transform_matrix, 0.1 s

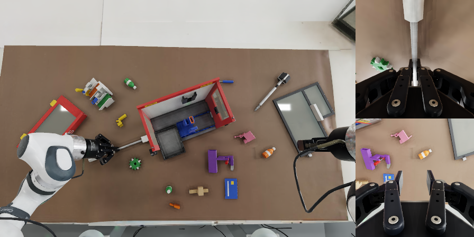R 457 -360 340, 0 0 -100, 6 -100 0, 40. L 440 273 22, -4 -53 -84, 91 33 -25, 8. Camera 451 20 890, 14 -2 -99, 0 -100 2
right matrix: 0.998 0.055 0.000 0.457 0.055 -0.998 0.001 -0.360 0.000 -0.001 -1.000 0.340; gripper: 0.040
left matrix: -0.414 0.909 -0.041 0.440 0.778 0.331 -0.534 0.273 -0.472 -0.253 -0.845 0.022; gripper: 0.008

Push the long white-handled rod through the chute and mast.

left matrix: -0.411 0.911 -0.040 0.445 0.779 0.328 -0.535 0.264 -0.474 -0.251 -0.844 0.023; gripper: 0.000
